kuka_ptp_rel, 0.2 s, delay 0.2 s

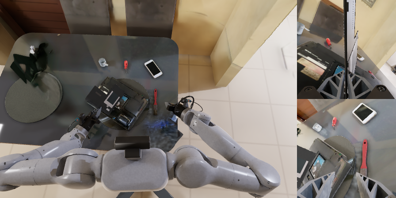R joints 37 18 -66 -137 110 16 -19, 349 -169 188, 64 49 -60, 7 -81 -59, 28. L joints 104 -6 -43 -111 -93 -39 -18, 352 227 127, 84 -51 -17, -37 -78 51, 3. Camera -38 -47 1188, 39 -1 -92, -3 -100 0

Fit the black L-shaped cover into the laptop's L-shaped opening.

R: PTP_REL {A1 -12.64, A2 -14.70, A3 11.43, A4 -0.03, A5 14.43, A6 -12.60, A7 5.53}
R: GRIP(28.4)
L: PTP_REL {A1 0.04, A2 -3.05, A3 0.26, A4 -0.18, A5 24.09, A6 1.58, A7 20.33}
L: GRIP(0.0)
